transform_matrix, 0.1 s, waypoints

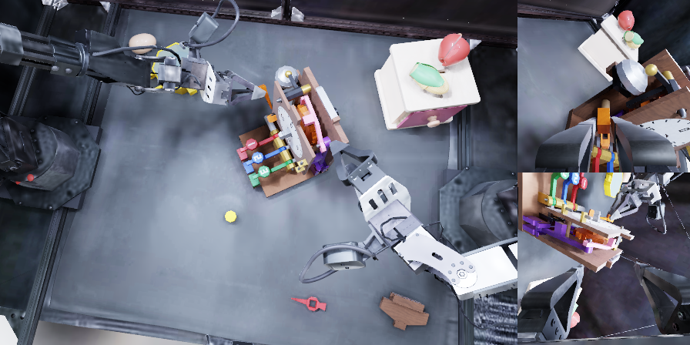R 24 -122 228, 69 55 -48, 18 51 84, 67. L 169 29 129, 18 -92 -36, -60 -39 70, 11. Camera -128 -18 718, 23 4 -97, 13 -99 -1
right matrix: -0.704 0.182 0.686 0.024 0.665 0.509 0.547 -0.122 -0.250 0.841 -0.480 0.228; gripper: 0.067
left matrix: 0.781 -0.599 0.177 0.169 -0.089 -0.388 -0.918 0.029 0.618 0.701 -0.356 0.129; gripper: 0.011

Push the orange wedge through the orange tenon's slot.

right matrix: -0.703 0.183 0.687 0.024 0.668 0.501 0.550 -0.122 -0.243 0.846 -0.475 0.228
left matrix: 0.785 -0.597 0.163 0.165 -0.105 -0.388 -0.916 0.027 0.610 0.702 -0.368 0.123; gripper: 0.000
